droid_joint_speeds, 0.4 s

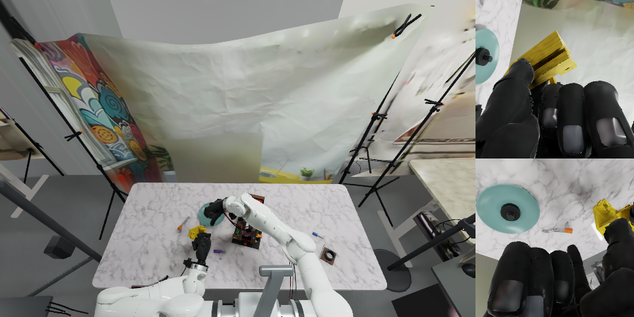R joints -27 -89 29 -67 -24 2 50, 466 195 255, -55 52 -65, -82 -49 30, 45, tips 7 -125 213, 24 -170 202, 12 -122 113, 25 -126 115, 25 -115 98. L joints 58 -15 4 -127 142 48 -54, 381 258 220, 69 39 -61, 72 -34 60, 10, tips -7 157 185, 3 162 188, -9 130 109, -4 127 98, 8 126 85. Camera -88 66 1320, 69 -1 -73, -1 -100 1

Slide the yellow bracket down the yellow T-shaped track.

[0.00, 0.00, 0.00, 0.01, 0.00, 0.00, 0.00, 0.48, 0.000, 0.000, 0.000, 0.000, 0.000, 0.000, 0.000, 0.000, 0.000, 0.000, 0.000, 0.000, 0.000, 0.000, 0.000, -0.23, -0.34, 0.18, 0.35, 0.05, -0.02, 0.13, 1.00, 0.000, 0.000, 0.000, 0.000, 0.000, 0.000, 0.000, 0.000, 0.000, 0.000, 0.000, 0.000, 0.000, 0.000, 0.000]
